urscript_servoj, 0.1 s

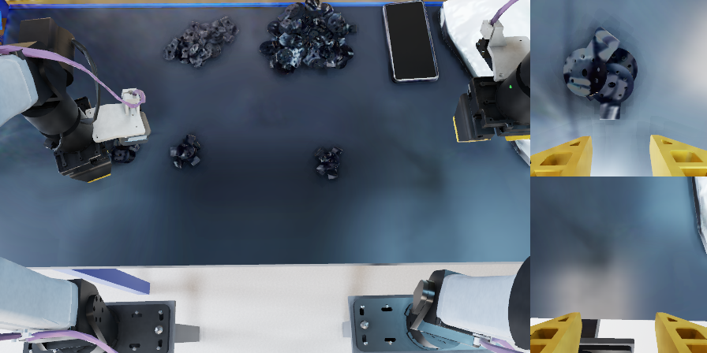R joints -18 84 68 -74 0 -18, 232 -304 144, 0 -1 -100, 1 -100 1, 45. L joints 4 94 52 -49 0 74, 257 251 36, -2 0 -100, -94 -35 2, 32. Camera -12 -23 701, 33 2 -95, -2 -100 -3
servoj([-0.3078, 1.4700, 1.1860, -1.2899, 0.0035, -0.3149]) # right
rq_move(132) # right
servoj([0.0754, 1.6427, 0.9140, -0.8585, -0.0039, 1.2905]) # left
rq_move(167) # left

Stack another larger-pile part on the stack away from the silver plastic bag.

servoj([0.0742, 1.6811, 0.9125, -0.8052, -0.0030, 1.2855]) # left
rq_move(169) # left
